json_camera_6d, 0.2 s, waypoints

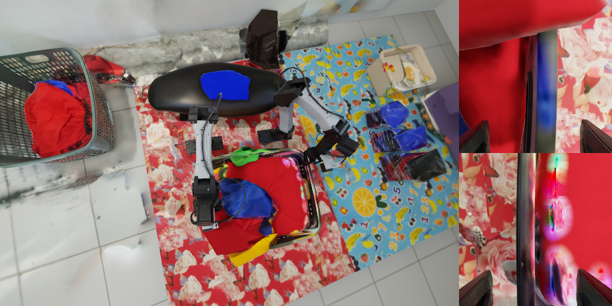R 409 50 861, -17 66 73, -93 13 -33, 61. L -93 253 755, -2 58 82, -97 17 -15, 65. Camera 1160, 13 -17 -98
{"right": {"position": [0.409, 0.050, 0.861], "rotation": [0.314, 0.740, -0.595, -0.935, 0.131, -0.330], "gripper": 0.061}, "left": {"position": [-0.093, 0.253, 0.755], "rotation": [0.225, 0.799, -0.557, -0.974, 0.170, -0.148], "gripper": 0.065}}

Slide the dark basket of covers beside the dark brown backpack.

{"right": {"position": [0.406, 0.052, 0.885], "rotation": [0.271, 0.717, -0.642, -0.949, 0.087, -0.303], "gripper": 0.060}, "left": {"position": [-0.096, 0.232, 0.763], "rotation": [0.189, 0.871, -0.453, -0.982, 0.157, -0.107], "gripper": 0.069}}
